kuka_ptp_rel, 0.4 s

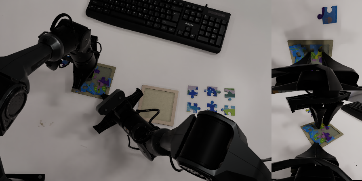R joints 65 129 -48 26 -46 -8, 270 95 14, 62 61 -50, 70 -72 0, 0. L joints -25 120 -74 -1 48 -101, 349 148 16, 0 -1 -100, 97 -23 0, 27. Camera 7 -9 852, 33 2 -94, 3 -100 -1

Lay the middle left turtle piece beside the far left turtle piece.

L: PTP_REL {A1 -0.04, A2 -1.79, A3 -1.91, A4 0.04, A5 3.82, A6 -0.10}
L: GRIP(25.5)
